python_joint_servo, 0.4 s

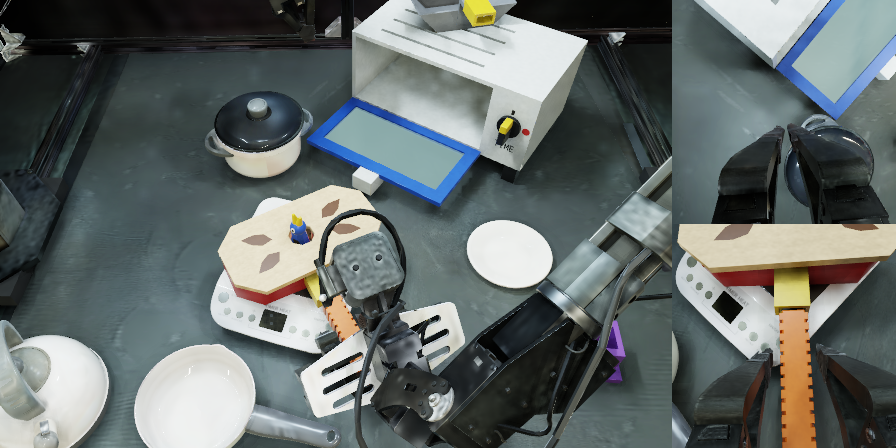R joints 36 39 -7 -52 76 122, -146 5 44, 68 36 -64, 45 -89 -2, 33. L joints 32 13 1 -9 57 27, 231 52 149, 4 -34 -94, -99 -15 1, 1. Camera -425 2 559, 63 2 -77, 1 -100 -2
right.servo_j([0.621, 0.681, -0.126, -0.902, 1.322, 2.134])
right.gripper.move(0.033)
left.servo_j([0.563, 0.221, 0.024, -0.162, 0.990, 0.464])
left.gripper.move(0.001)

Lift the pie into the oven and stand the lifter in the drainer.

right.servo_j([0.617, 0.674, -0.128, -0.899, 1.321, 2.126])
right.gripper.move(0.000)
left.servo_j([0.563, 0.219, 0.024, -0.164, 0.989, 0.465])
left.gripper.move(0.002)
